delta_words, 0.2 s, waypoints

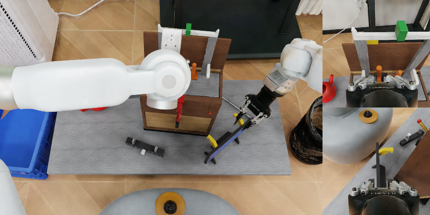R 258 892 353, -39 86 -32, -62 1 78, 28. L 34 684 465, 9 76 64, 99 -1 -12, 11. Camera 1233, 0 90 43, 100 0 0

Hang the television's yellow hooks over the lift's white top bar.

R right 1 down 1 tipaway 0 open 1 L down 2 away 8 tipaway 0 close 11
